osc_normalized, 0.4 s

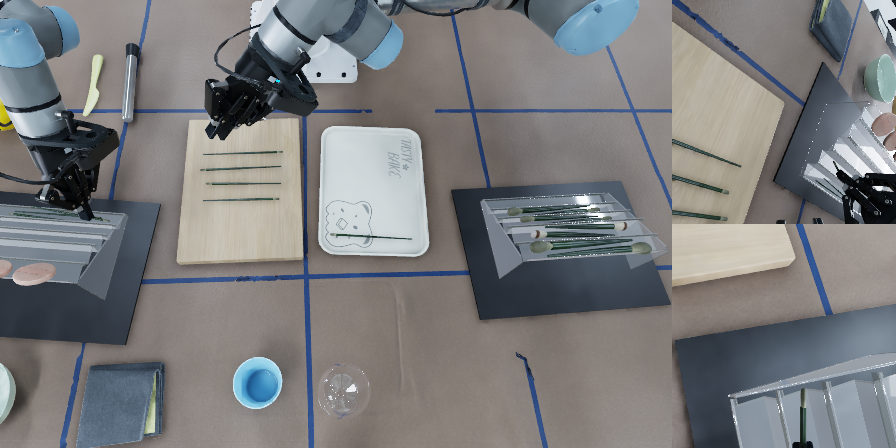R 485 -408 70, 44 1 -90, 85 -32 41, 4. L 401 -151 198, 31 -62 -72, 32 -64 70, 22. Camera 847 -13 808, -40 8 -91, 6 100 6

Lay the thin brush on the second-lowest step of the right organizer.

[0.001, -0.146, 0.045, -0.115, -0.106, 0.093, 1.00, 0.000, 0.000, 0.000, 0.000, 0.000, 0.000, 0.52]
